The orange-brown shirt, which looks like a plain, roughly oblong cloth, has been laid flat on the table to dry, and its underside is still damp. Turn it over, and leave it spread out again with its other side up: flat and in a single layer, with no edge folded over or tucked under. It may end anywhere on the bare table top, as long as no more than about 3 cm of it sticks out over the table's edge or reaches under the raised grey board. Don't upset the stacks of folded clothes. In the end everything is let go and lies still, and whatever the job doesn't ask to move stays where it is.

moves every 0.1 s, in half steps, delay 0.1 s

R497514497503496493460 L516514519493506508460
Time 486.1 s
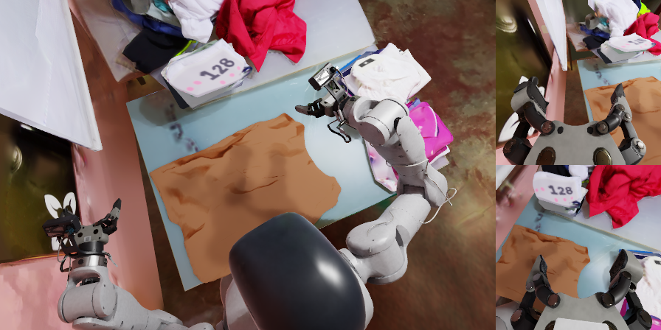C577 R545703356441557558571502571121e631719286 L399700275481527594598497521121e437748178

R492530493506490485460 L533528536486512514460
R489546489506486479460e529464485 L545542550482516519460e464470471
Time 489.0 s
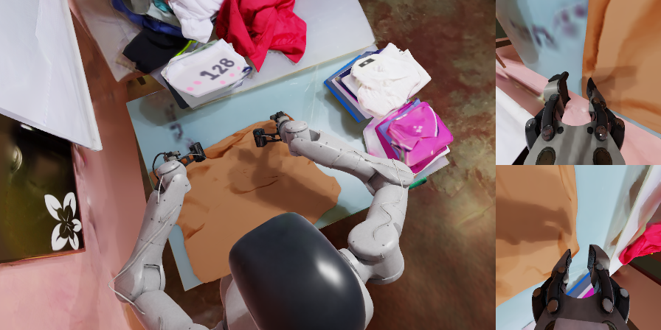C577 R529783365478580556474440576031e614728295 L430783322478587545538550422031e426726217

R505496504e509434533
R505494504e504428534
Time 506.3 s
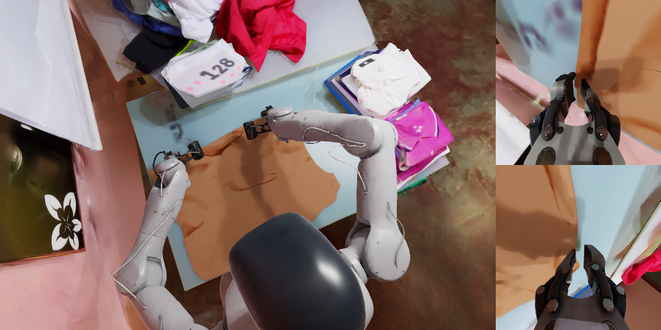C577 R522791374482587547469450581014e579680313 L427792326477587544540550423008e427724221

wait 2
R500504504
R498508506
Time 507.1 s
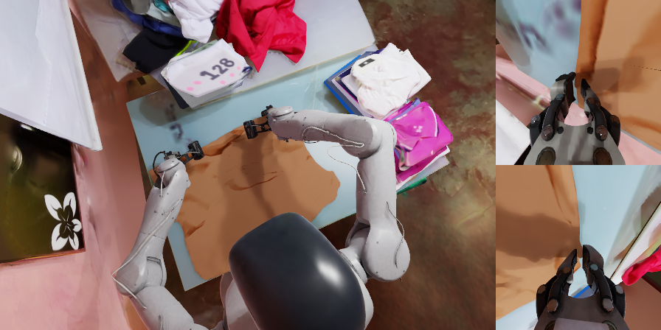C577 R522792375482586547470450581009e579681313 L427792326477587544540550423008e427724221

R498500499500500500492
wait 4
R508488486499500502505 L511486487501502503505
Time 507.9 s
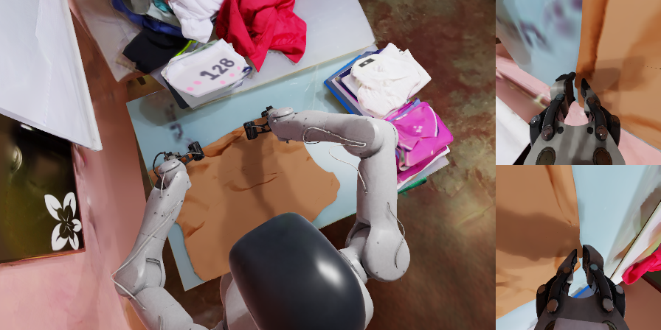C577 R523789372480586547470449581009e582679313 L429789323476586544539550423009e426724219

R534452466497498507500 L535452471
R534440468500498506500 L537440471503502503500
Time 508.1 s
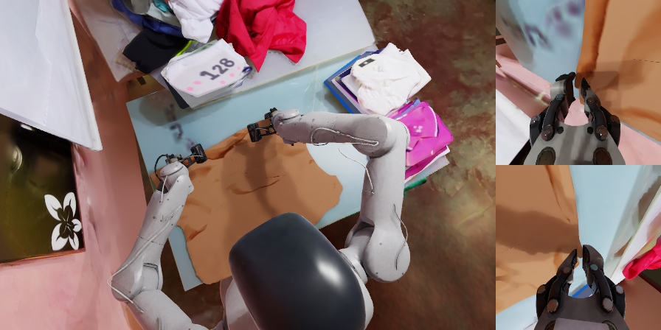C577 R526785369478586546470449581009e588674311 L432784320476586545538551423009e424724217

R535432471503498508500 L538432474505502504500
R534420472505496508500 L538418478507504505500
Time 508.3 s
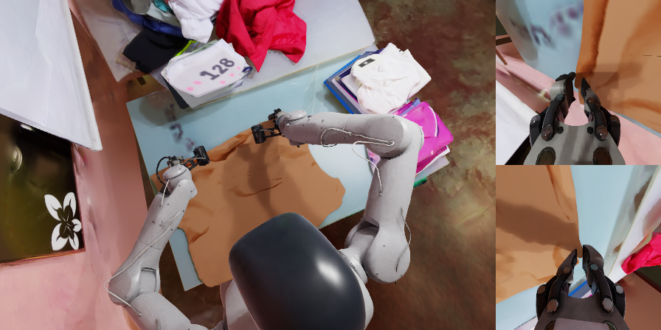C577 R530779365476585547471448580009e595670309 L435778317474585546536552423009e422723215

R534410472505496508500 L536408479507504505500
R531396482507498509500 L531394491509502504500
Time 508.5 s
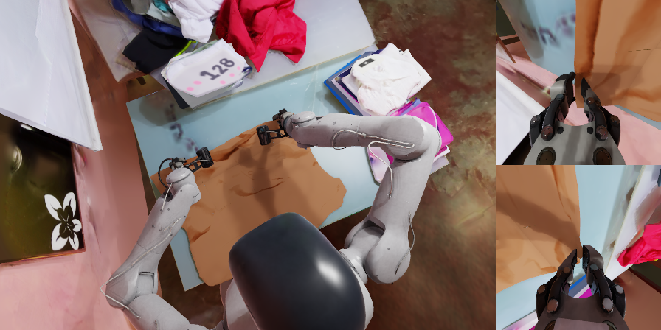C577 R533771363473584548470445578009e603665305 L439769314473584547535554423009e421722215

R528390487510500508500 L527390497511502504500e480450514
R525386497510500508500 L525386507511504504500e481438523
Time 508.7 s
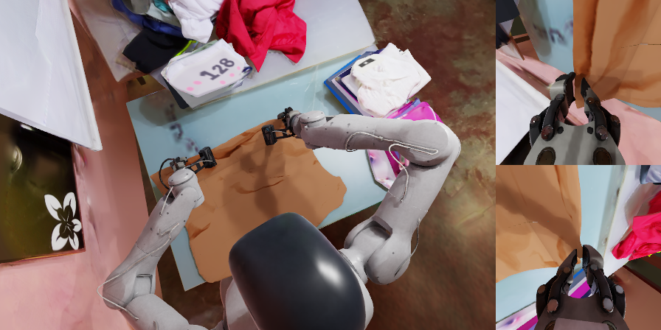C577 R536760361471581551472442577009e610661300 L442759314472582550534557425009e419718216

R522388498508500507500 L524386511510504508500
R524386505510502506500 L522386515510502506500
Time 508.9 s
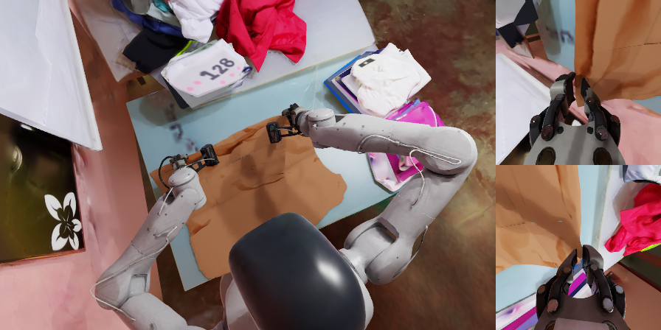C577 R539749361470580552472440575009e617659295 L444748314471580552532560427009e418711218

R526386506510502506500 L521386517510504506500
R522388509510502506500 L516384521512504507500
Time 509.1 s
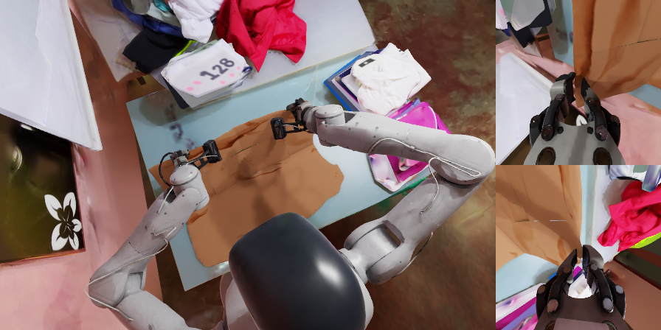C577 R541739361469578555473437573009e622657290 L447737316471578555530562428009e417703221

R521388512512502507500 L515386523512502507500
R521388512510502506500 L517388524510502506500e505400519
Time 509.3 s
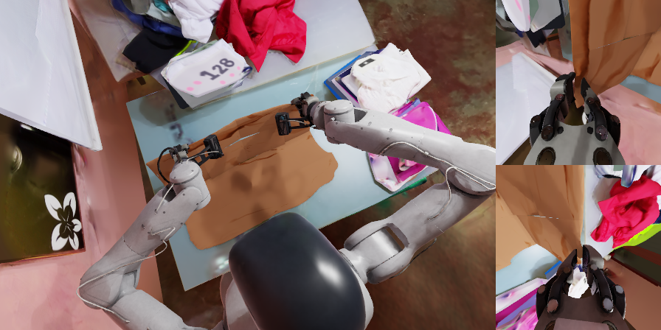C577 R544728363468575558475434571009e626656285 L448726318471576558529565430009e416693223

R522388510510504506500 L515386523510502508500e511402515
R522384510511504504500 L513382518512502509500
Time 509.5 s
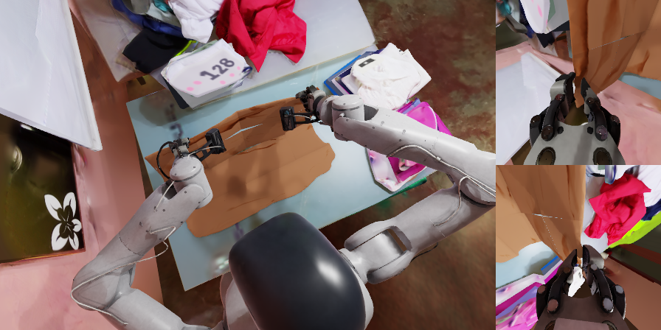C577 R546717363467573561477432569009e629655281 L450715320470573561527568432009e417684224

R522386504509502504500 L514384514510502506500
R525386497 L518386503509502504500
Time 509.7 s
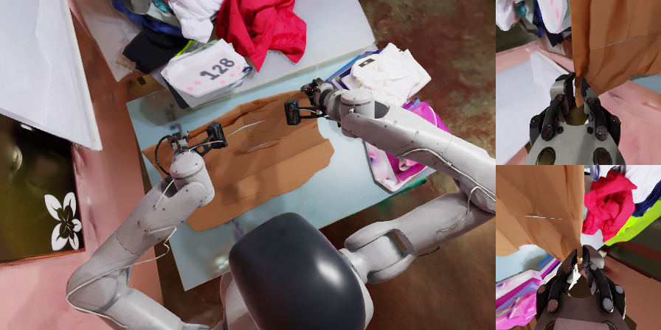C577 R548707363467571562478430568009e631653277 L452704321469571563525570433009e419676225

R527386491502498501500 L522386493509500505500
R522384500500498500500 L517388500507498505500e530404490
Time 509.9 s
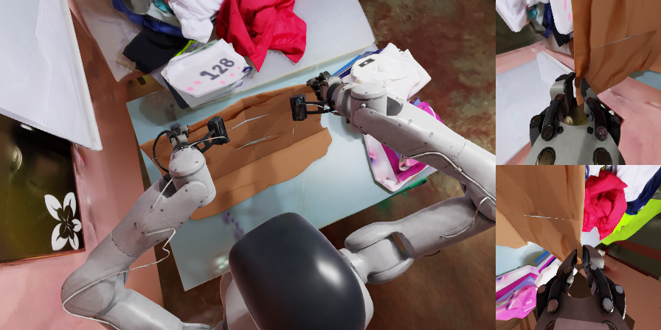C577 R550697362467572561477431568009e632651273 L454694320469569565524572435009e421668225

R513382511500498500500 L511388511505498504500e535414492
R492400542 L489402541
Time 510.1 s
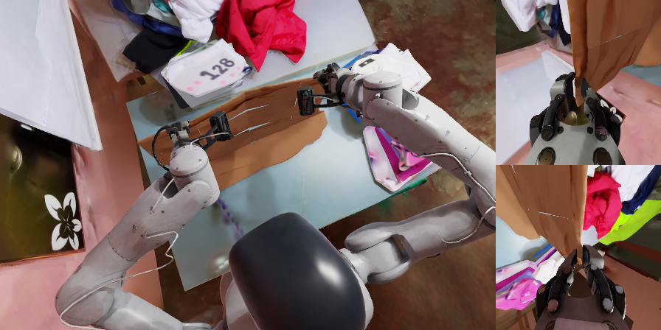C577 R552685363466572560477431569009e630648271 L455683321468568566524573436009e424660224

R473418569 L474416567
R466440577503502499500 L464436576504498501500
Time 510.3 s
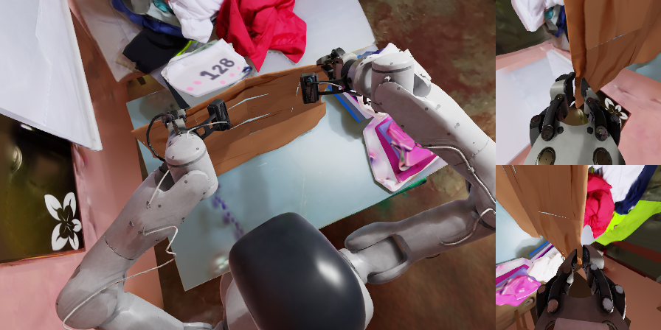C577 R550676369466571561477431568009e624644273 L453675328467567566522574436009e428656226

R464448578504502500500e420464536 L465442574e548464520
R470458568522504509500e466488517 L471454564519500507500e525472503
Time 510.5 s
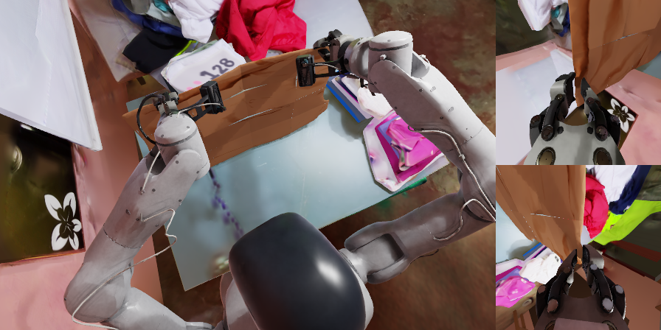C577 R546671377466570562478429567009e618641276 L450669335468567567522574437009e432653228

R475462555541506516500 L474454552533502515500
R478478541537504516500 L479474543529504513500
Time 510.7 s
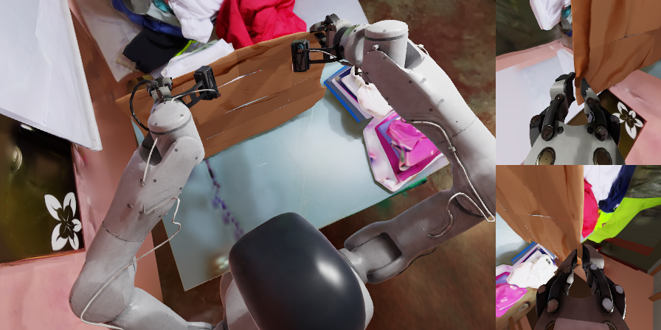C577 R544666384465558574484419556009e616641278 L447664341465556575518583447009e433652229

R479486539527502513500 L476486545522502509500
R479494539513500505500 L478494545511500504500
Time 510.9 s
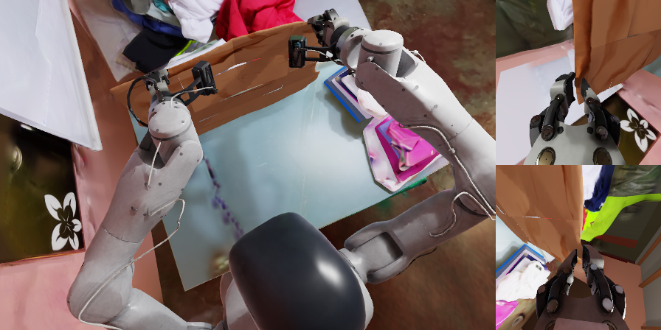C577 R542663388463547580489412547009e617642279 L445661346464548580514588454009e433653229

R479498539 L479496543
R488496525 L490498526
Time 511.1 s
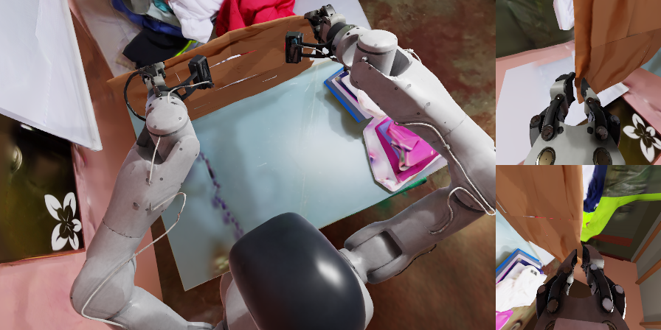C577 R540663392462546580489412546009e615642281 L443661350464547581514588455009e434654230

R495498509 L496502509
hold
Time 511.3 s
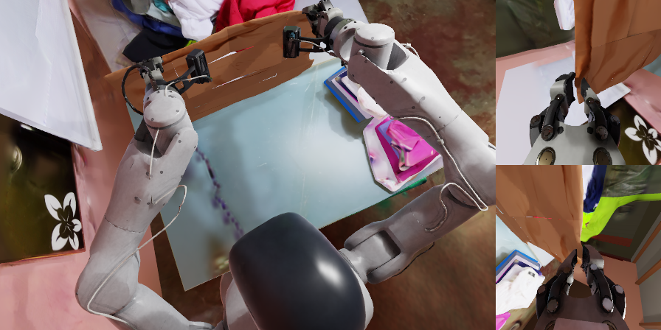C577 R540663393463547580489412546009e613642282 L443661351463547581514588455009e435654231

hold
hold
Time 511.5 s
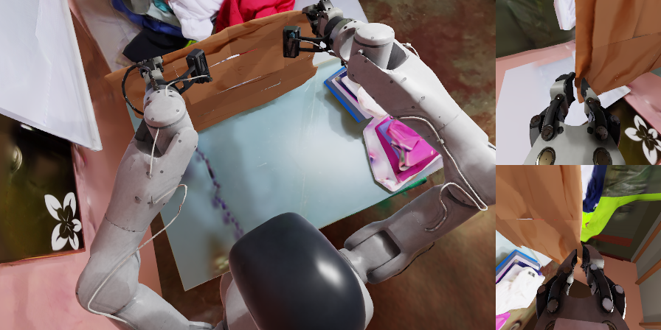C577 R540663393463546580489412546009e613642282 L443661351463547581514588455009e435654232

hold
hold
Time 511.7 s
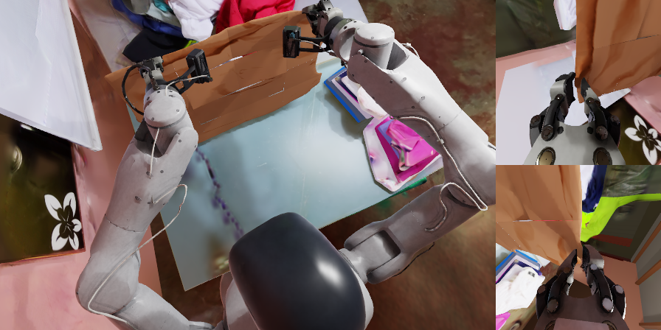C577 R539663393462547580489412546009e613642282 L442661351463547580514588455009e435654232

hold
R498498499516500508500 L500500500516500508500
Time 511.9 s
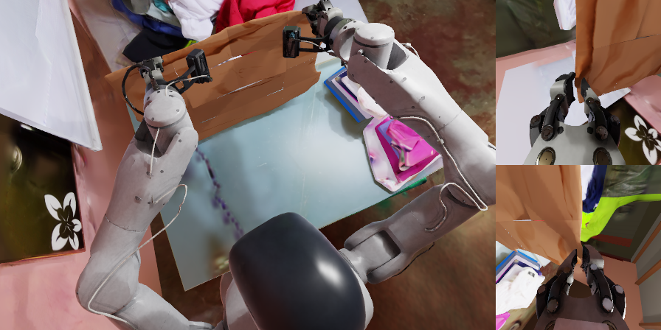C577 R539663393462547580489412546009e614642282 L442661351463547580514588455009e434654231

R501498498533500515500 L500498500533500515500
R505512491540500519500 L505510493540504518500
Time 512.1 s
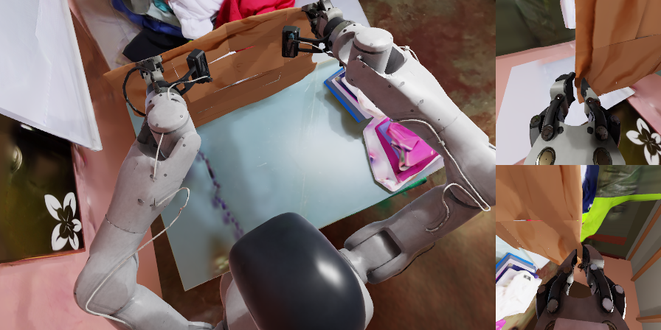C577 R539661394460533586494406534009e617644282 L442660352460534585509594467009e432656230

R507516488543502521500 L504512489543504521500
R512538468534500517500 L511532470534502517500
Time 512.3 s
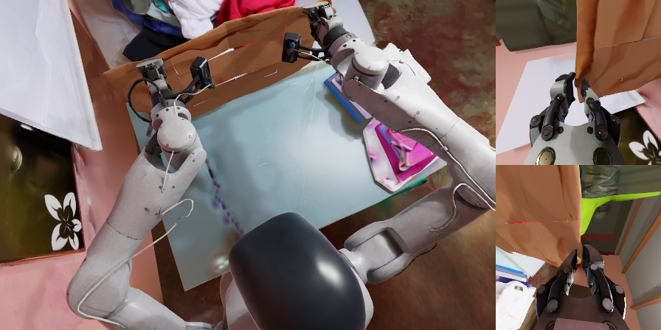C577 R539660393459514590501401516009e623648282 L443659351460515590502599484009e427659227

R520556454524500511500 L520550454524500511500
R530570432494500500500 L530564432496500499500e468528477
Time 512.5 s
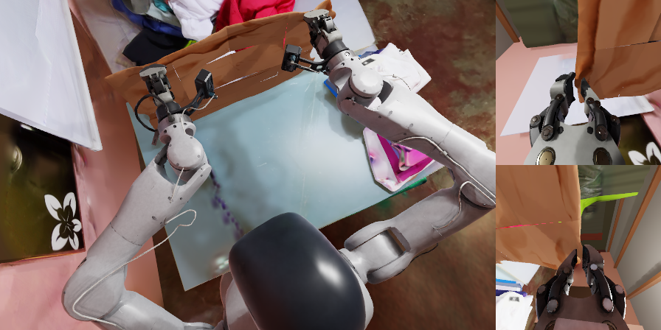C577 R541665389459503591505400506009e628653281 L445663347459505591497600494009e424662225

R536578417468498490500 L534574417470500489500e474514473
R539560410464498488500 L536560411468500483500
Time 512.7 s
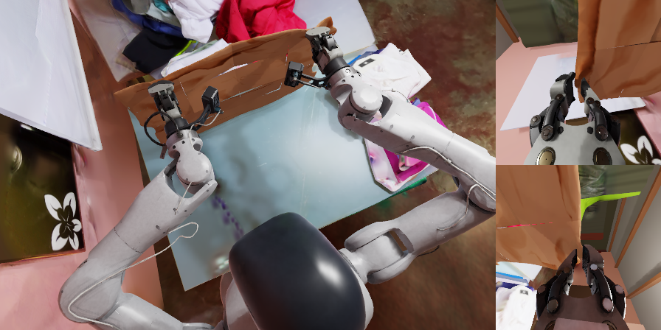C577 R544675381459516590500402518009e633656277 L448673338459517590501598482009e421664223

R540558408465498486500 L538558412470500484500
R539562410463496486500 L538560412469500486500
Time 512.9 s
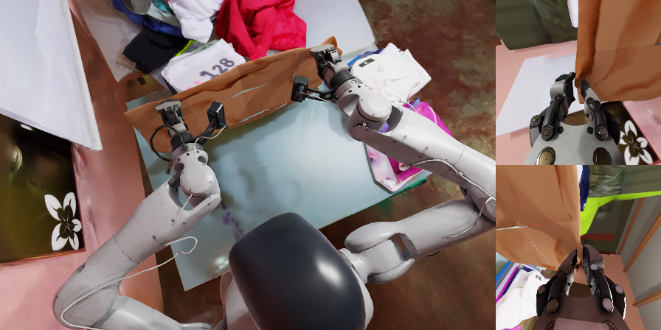C577 R548682371460531586494405532009e638658271 L452680329460530587507595471009e420664221

R538562412463496486500 L538560412467500485500
R536568417462498483500 L537566416463498484500e501472481
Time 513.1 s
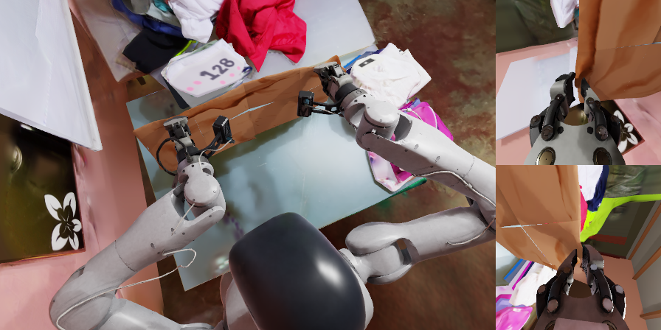C577 R552689362460546580489411545009e641659265 L456687320462543582513590459009e419663219

R535572419458498482500 L535570421462498483500e505466482
R536572424458496482500 L529564423465498485500
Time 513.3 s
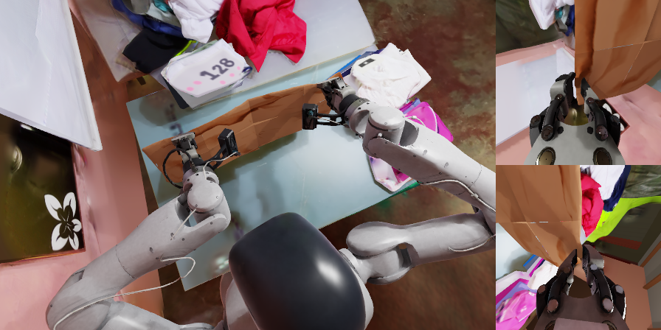C577 R555697354463560571482421558009e642657261 L460695312464557574518582446009e419661218

R535568426462498481500 L529562425467498485500
R532558433469498486500 L528552432475498488500
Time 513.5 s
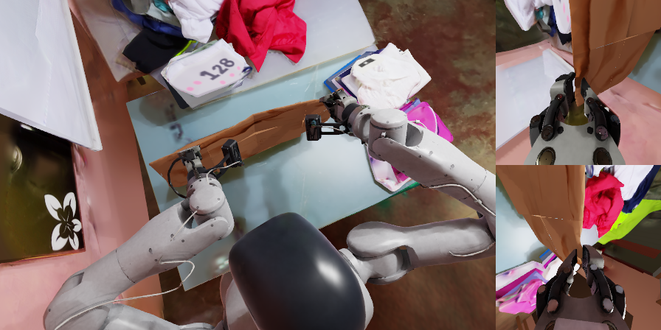C577 R559704346466572561477431569009e641655257 L463702304467568566523573436009e419660217

R531550437476498489500 L526546437480498490500e504474484
R518528464487500495500 L514526463489500496500e506472485
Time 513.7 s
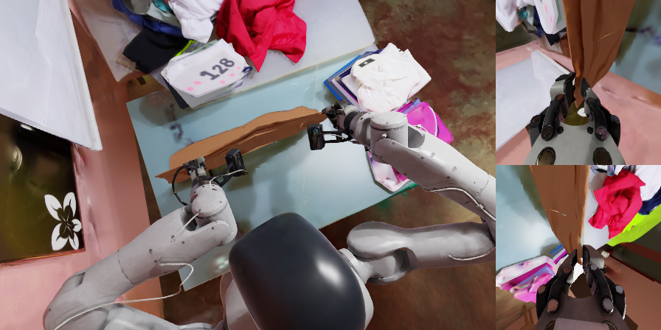C577 R562709340469578554473438574009e641654254 L466708297470574560527567431009e419659216

R505510487 L499502491
L498498499
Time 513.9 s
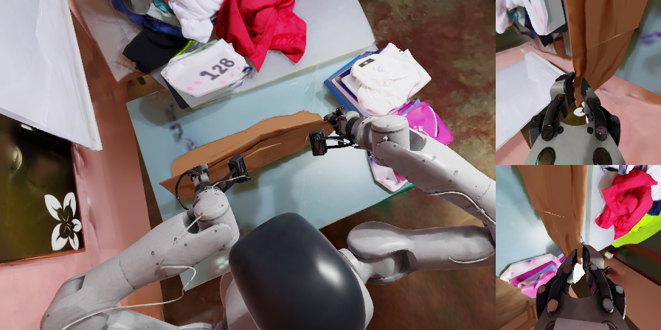C577 R563710338469579553473440575009e641654253 L466708296470575559526566430009e420657216

L498498499
hold
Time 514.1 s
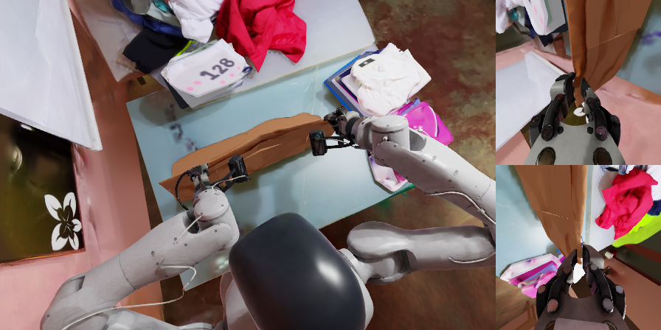C577 R563710338469579553473440575009e641654253 L466708296470575559526566430009e420657216

hold
hold
hold
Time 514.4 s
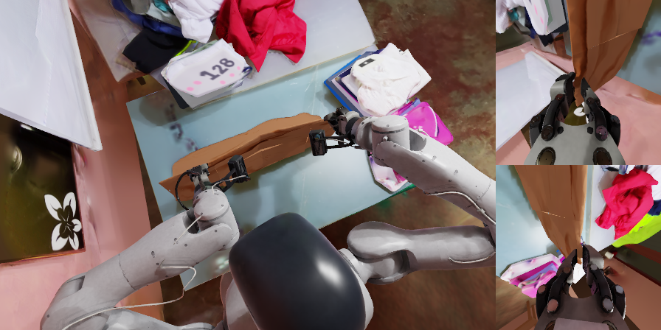C577 R563710338469579553473440575009e641654253 L466708296470575559526566430009e420657215

hold
hold
R508524479490500494500 L507522481491498495500
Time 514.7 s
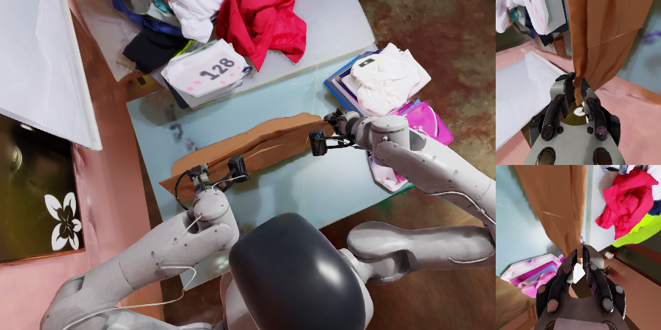C577 R563710338469579552473440575009e641653253 L466708296470574559526566430009e420657215

R518548460478498490500 L515546461482498491500
R524564449471496487500 L521562450475500488500
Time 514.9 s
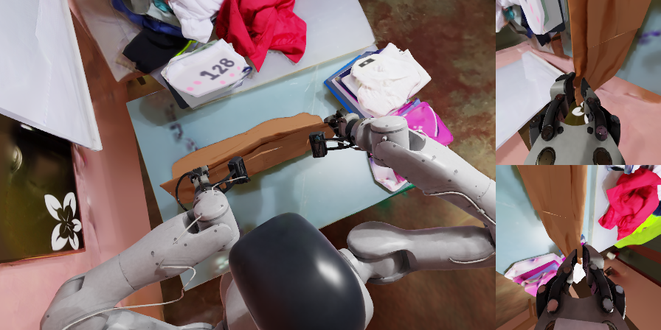C577 R564714334472584546470447579009e640652253 L467712292471579555529561426009e419658216

R525568445467498485500 L523568447471498487500e505488498
R525576441465498485500e474468512 L525574441469498486500e508484497
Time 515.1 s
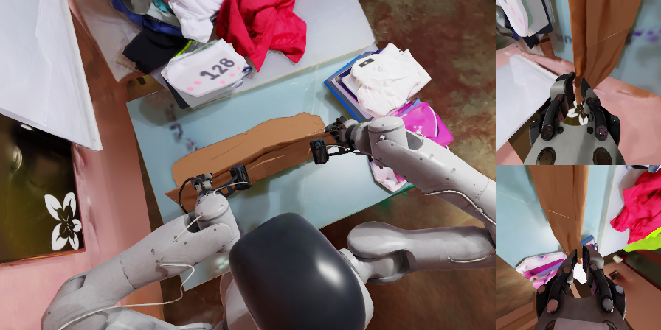C577 R567721329476590536467457584009e639650253 L470719287476586545532551420009e419657216

R528580438463498484500 L523572440470498489500
R530584434463498484500 L526578437467498485500
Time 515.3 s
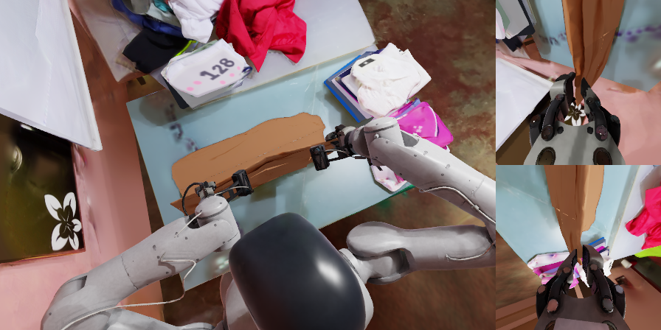C577 R568727324479594527465467588009e637648254 L471724282478590538534544417009e420657216

R530582434465498485500 L529582436465498485500
R530582434465496485500 L529582436465500485500e507506516
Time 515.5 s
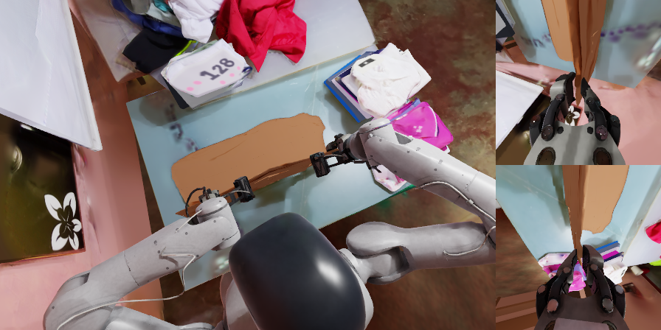C577 R572737316485598512463483591009e635647258 L475734274484596525538529412009e420659217

R529582436467496485500e475488544 L529584436465500485500e511502517
R522582436468496488500e472492551 L525580441466498487500
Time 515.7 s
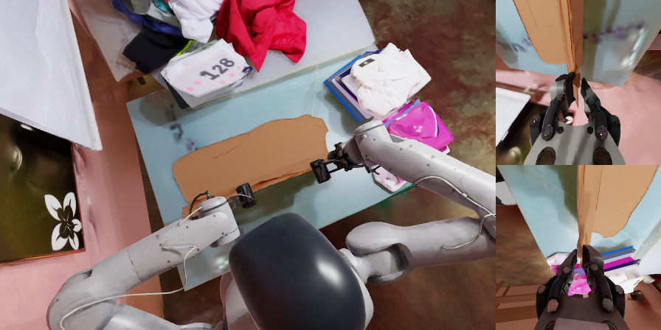C577 R575745310490600501461495592009e633646262 L478742268490599513539516409009e420660219

R527580435467498485500 L527578442466498487500
R526576439469498486500 L526576444469498486500
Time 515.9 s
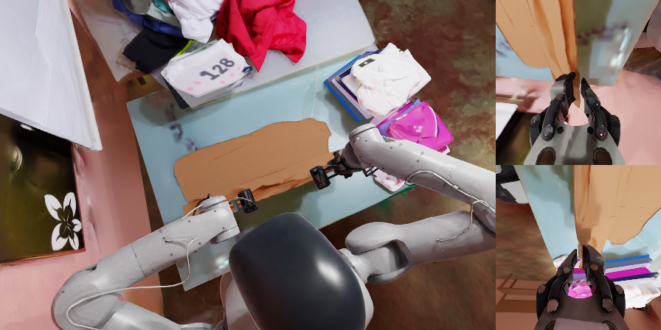C577 R577752304495599490460507591009e630646267 L480750262494600501540503408009e420663221

R524574443470498489500 L526572444471498487500e508524524
R522556442474496490500 L526554444478498490500e510508519
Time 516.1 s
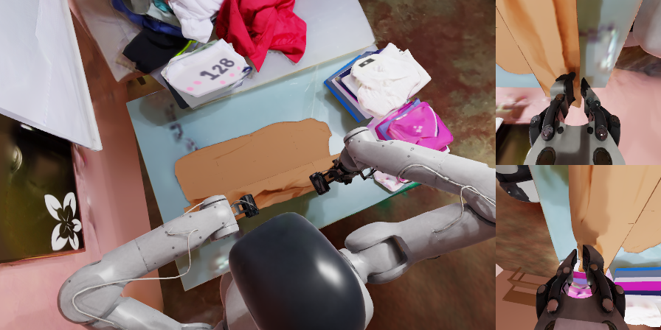C577 R580759298500598481460517590009e629648273 L483757256499600491541492409009e421666223

R523540440478496491500e480500531 L524538443485498494500
R523524440486496492505e480488512 L526524444491498496500
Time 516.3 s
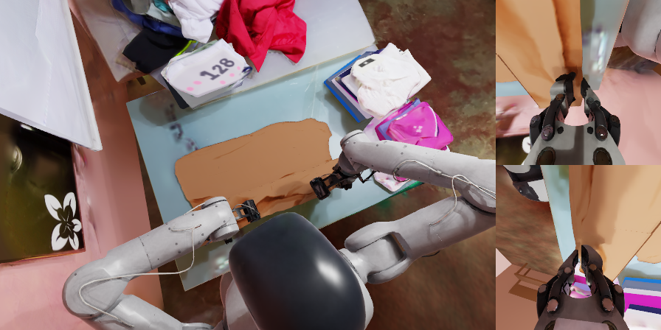C577 R582763293502596473459525588004e627648276 L485761251501599486541487410008e421667224

R527518442488496491500 L527518440493500497500
R500500500500500500505 L500500500500500500500
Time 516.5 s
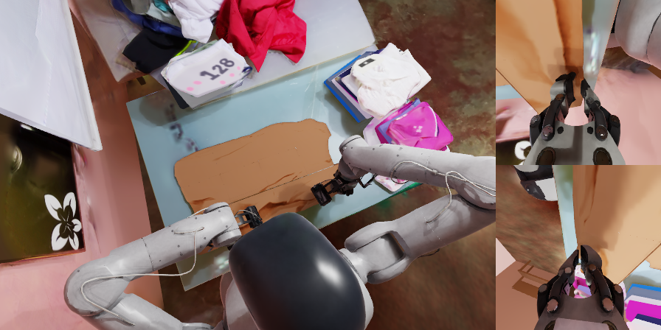C577 R584765287506595469459530586001e626648277 L487763245502599484542484410008e421667225

R500500500500500500505 L500500500500500500500
R501500496
